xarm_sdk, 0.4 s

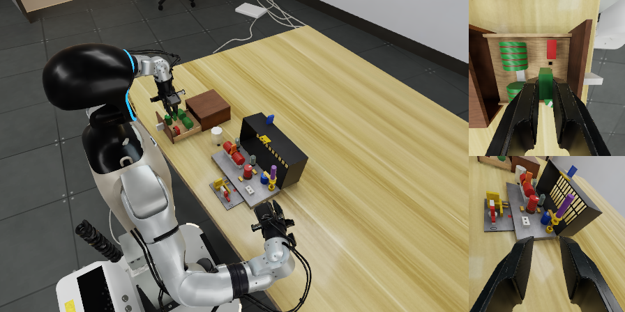R 266 -175 120, 44 84 -32, 87 -30 41, 27. L 206 311 82, 3 -23 -97, -100 -5 -2, 11. Camera -16 -480 790, 33 56 -76, 86 -51 0
right.set_servo_cartesian([266.3, -174.7, 120.3, 128.3, -58.9, 118.5])
right.set_gripper_position(295)
left.set_servo_cartesian([205.7, 310.9, 82.5, -179.1, -13.3, -87.6])
left.set_gripper_position(117)

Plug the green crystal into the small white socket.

right.set_servo_cartesian([266.1, -174.7, 120.1, 128.4, -58.9, 118.4])
right.set_gripper_position(299)
left.set_servo_cartesian([273.6, 230.8, 121.9, -173.0, -19.2, -90.1])
left.set_gripper_position(0)
